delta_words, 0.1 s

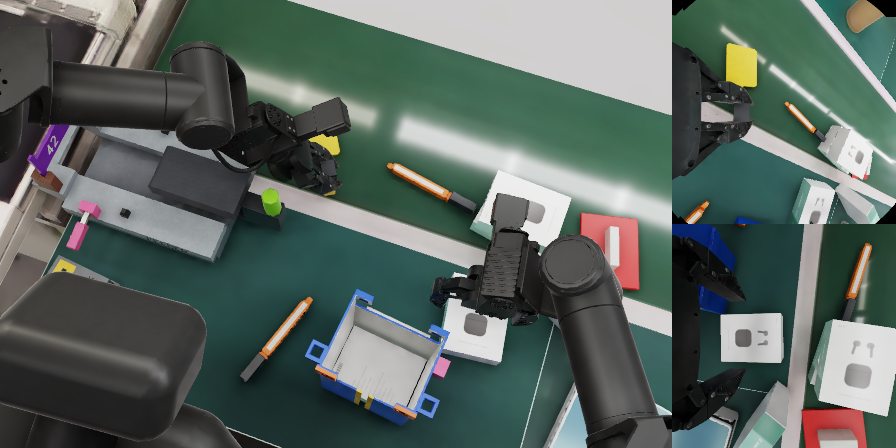R 226 1139 260, 1 100 0, 97 0 -24, 108. L -8 1136 494, 49 87 8, 18 -1 -98, 29. Camera 1200, 0 94 34, 100 0 0

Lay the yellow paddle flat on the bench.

R right 0 L down 2 away 1 tipaway 1 close 29
